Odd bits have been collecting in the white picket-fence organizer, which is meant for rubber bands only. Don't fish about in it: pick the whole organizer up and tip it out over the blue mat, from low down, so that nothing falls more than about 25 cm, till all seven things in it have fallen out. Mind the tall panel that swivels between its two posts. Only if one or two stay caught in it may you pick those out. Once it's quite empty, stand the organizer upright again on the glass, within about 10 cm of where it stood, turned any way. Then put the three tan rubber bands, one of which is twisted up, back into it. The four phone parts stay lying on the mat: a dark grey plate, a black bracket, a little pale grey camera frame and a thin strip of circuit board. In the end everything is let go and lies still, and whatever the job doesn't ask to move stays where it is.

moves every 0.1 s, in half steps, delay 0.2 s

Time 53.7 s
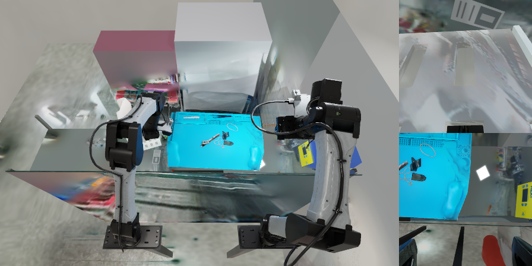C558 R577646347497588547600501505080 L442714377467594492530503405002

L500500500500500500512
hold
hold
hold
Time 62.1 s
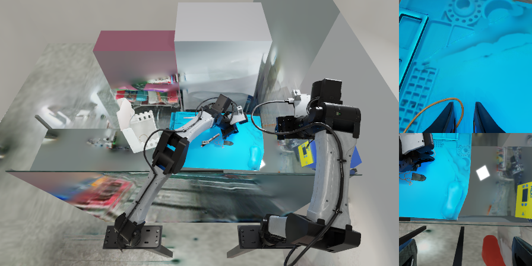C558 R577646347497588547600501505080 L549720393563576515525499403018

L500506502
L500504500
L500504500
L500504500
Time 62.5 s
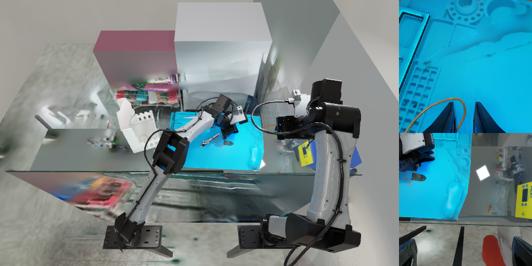C558 R577646347497588547600501505080 L549720394562577516525499403018

L500504500
L500504500
L498504498
L498504498
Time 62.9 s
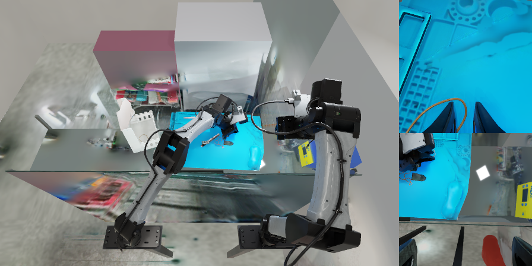C558 R577646347497588547600501505080 L549720394562577516525500403018

L498504498
L498504498500500500482
L498504498500500500482
L501504494
L501504494
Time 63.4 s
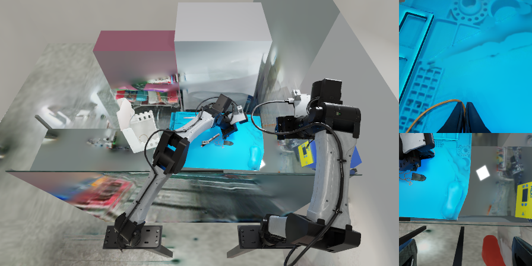C558 R577646347497588547600501505080 L549720394562577517526501403002

L501504494
L501504494
L502482496502500498499
L504458500505500494499
L506426503509500491499
L508392505515500489499
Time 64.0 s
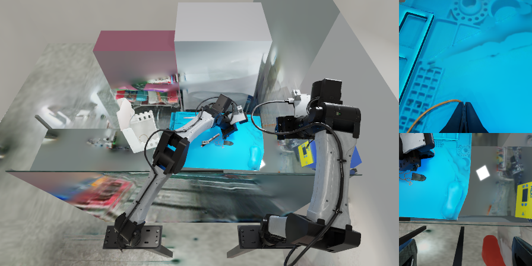C558 R577646347497588547600501505080 L549720394562577517526501403002

L508392505515500489499
L509396507515500489499
L505410509513500489499
L503424506511500491499
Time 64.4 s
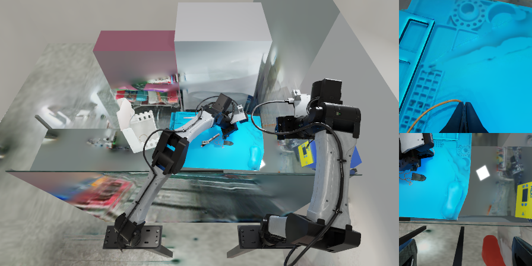C558 R577646347497588547600501505080 L549716394563575519526502403002

L503430506509500493499
L503426508511500491499
L505428509511500491499
L503442508509500493499
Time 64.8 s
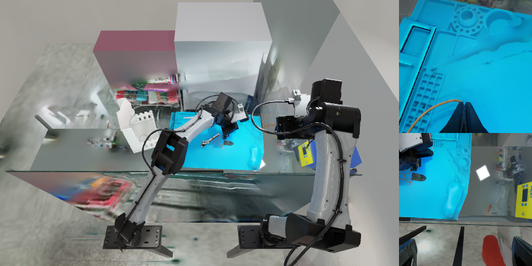C558 R577646347497588547600501505080 L549715394563575519526502403002

L501472506
L502500504
L500508504
L502508502
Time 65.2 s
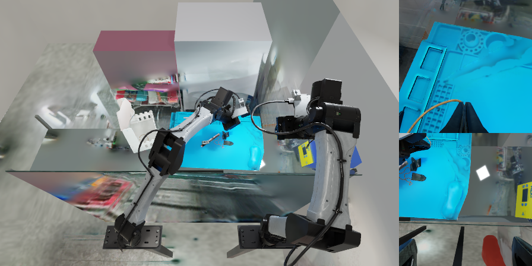C558 R577646347497588547600501505080 L550706395566572522526506404002

L502508502
L502510500
L500512500
L500514500
L500514498
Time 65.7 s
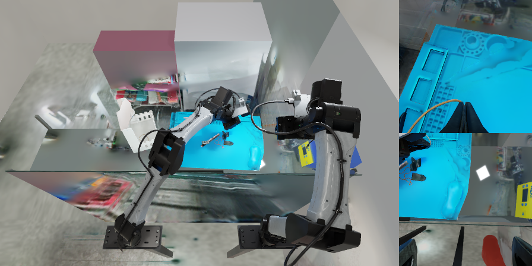C558 R577646347497588547600501505080 L550705395566572523526507404002

L500514498
L500516498
L500516498
L498514500
L498508500
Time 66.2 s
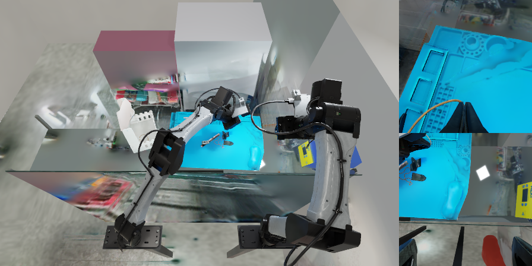C558 R577646347497588547600501505080 L550705395566572522526506404002

hold
hold
hold
L470496495497500510499
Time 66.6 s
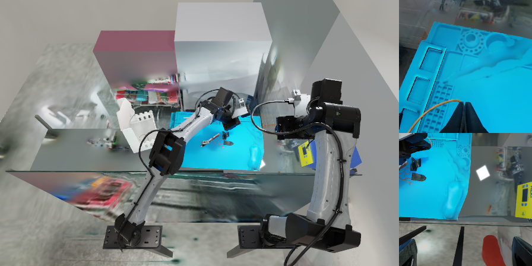C558 R577646347497588547600501505080 L550706395566572522526506404002

L441494490494498522499
L419484490493498528499
L433464510506498519499
L430444520512498517499
L418436513510498523499
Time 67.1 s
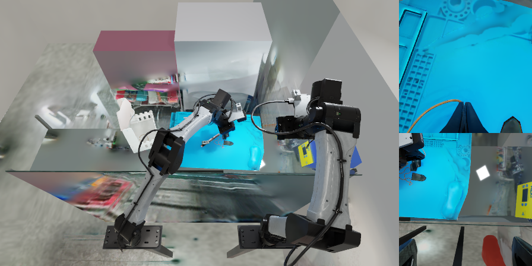C558 R577646347497588547600501505080 L541712390556582512526497403002

L409426508510498527499
L432422520516500518499
L430422520518500518499
L421428511514500523499
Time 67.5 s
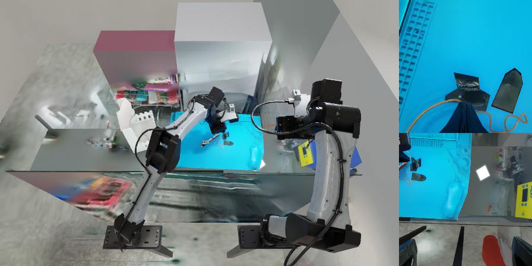C558 R577646347497588547600501505080 L530712388545589508527495404002

L405432503509500529499
L426434513514500519499
L424436515514500519499
L415438506512502523499
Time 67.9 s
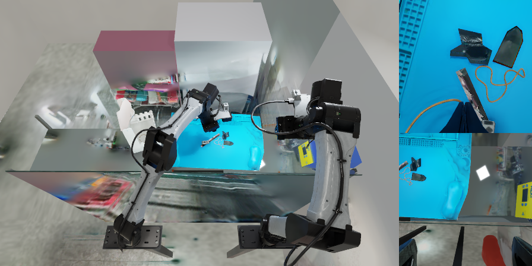C558 R577646347497588547600501505080 L519709386533594505527495404002

L401438503510502527499
L417440510512502523499
L415440510512500521499
L411446504512502523499
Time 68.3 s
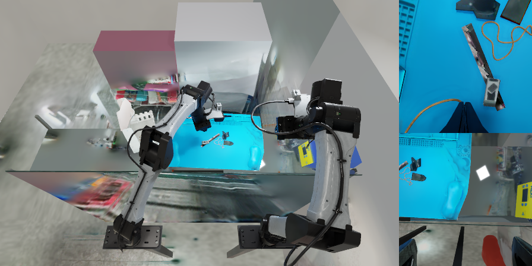C558 R577646347497588547600501505080 L506706385520598501528495404002

L398450497508502527499
L410456494506502525499
L406464493504502524499
L401470487502502526499
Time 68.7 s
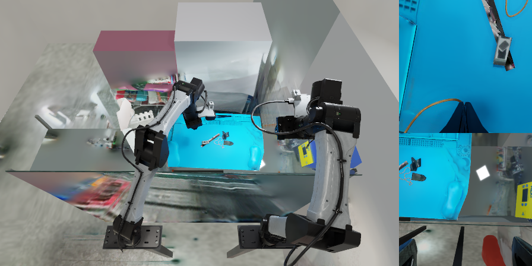C558 R577646347497588547600501505080 L496703386512599502528499404002

L391470482499502528499
L407466487504502524499
L407466487504502524499
L403468483502504524499
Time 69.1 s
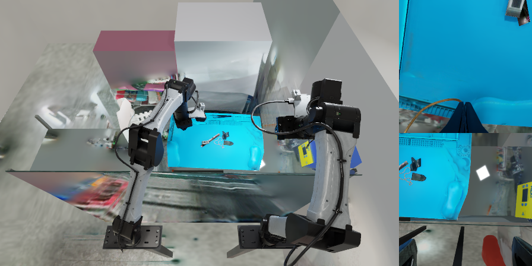C558 R577646347497588547600501505080 L484703384501600499529499404002

L391470482499502528499
L405468483500502524499
L405468483502504524499
L404468479500504526499
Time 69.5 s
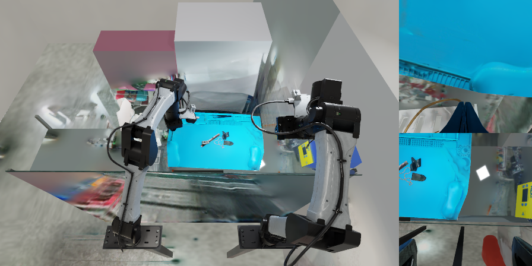C558 R577646347497588547600501505080 L470702382491599496531499405002

L393468480499504528499
L407468483502504526499
L407482481500504526499
L408492479500504526499
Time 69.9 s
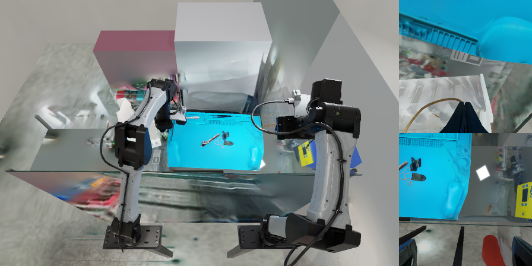C558 R577646347497588547600501505080 L459702381483598494531499405002

L403498481500504526499
L411498482498502526500
L429518483496502522500
L449534485496502518500
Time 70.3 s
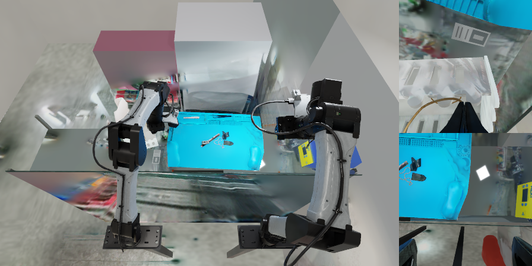C558 R577646347497588547600501505080 L450703379476597493530501405002

L461544482495502516500
L464550481491500513500
L464558479487500513500
L466562479485500513500
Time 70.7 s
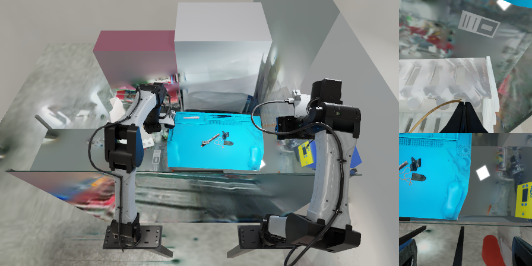C558 R577646347497588547600501505080 L447703380473596498529506405002

L466566477485500511500
L468572475483500510500
L468576473481498510499
L469580471479498510499
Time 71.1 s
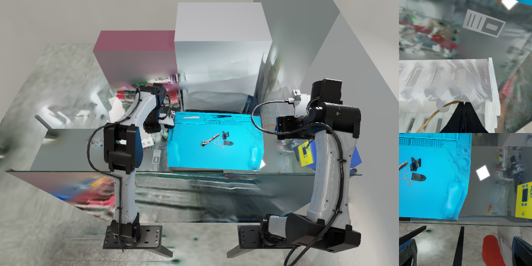C558 R577646347497588547600501505080 L446704381471596501529510405002

L471580469477498508499
L473578469477498508499
L473578467477498508499
L473578467477498508499
